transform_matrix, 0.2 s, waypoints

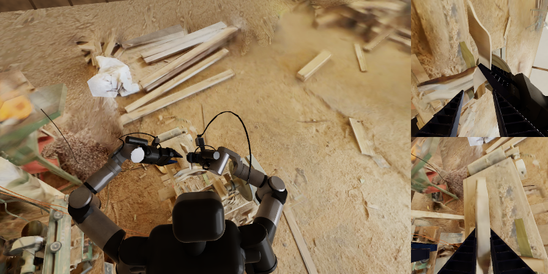R 504 17 129, 56 53 -64, 26 -84 -47, 20. L 469 71 171, 25 -67 -70, 17 -68 71, 46. Camera -117 -41 1228, 56 -3 -83, -8 -100 -2
right matrix: 0.788 0.261 0.557 0.504 -0.098 -0.840 0.533 0.017 0.608 -0.475 -0.637 0.129; gripper: 0.020
left matrix: 0.953 0.173 0.251 0.469 0.299 -0.683 -0.666 0.071 0.056 0.710 -0.702 0.171; gripper: 0.046

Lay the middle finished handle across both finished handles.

right matrix: 0.804 0.232 0.548 0.493 -0.171 -0.792 0.586 0.017 0.569 -0.565 -0.597 0.130; gripper: 0.000
left matrix: 0.953 0.170 0.252 0.478 0.298 -0.686 -0.664 0.066 0.059 0.707 -0.704 0.167
